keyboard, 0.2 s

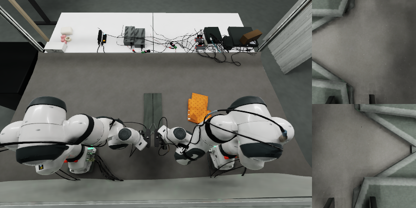R 57 1041 124, -25 97 0, -2 0 100, 40. L -76 1040 125, 24 97 1, 3 0 -100, 39. Camera 1060, 2 92 39, 100 -2 0

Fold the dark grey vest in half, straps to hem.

-
